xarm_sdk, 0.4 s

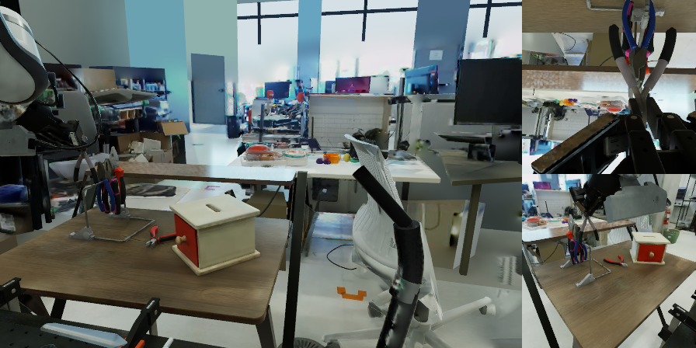R 615 225 236, 80 -9 -60, 4 99 -9, 13. Camera -56 -398 373, 94 25 -25, 26 -97 0
arm.set_servo_cartesian([615.4, 224.6, 236.3, -171.0, 52.9, -175.0])
arm.set_gripper_position(127)

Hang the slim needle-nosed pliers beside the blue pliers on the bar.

arm.set_servo_cartesian([638.2, 228.3, 246.8, -170.0, 55.6, -173.0])
arm.set_gripper_position(3)
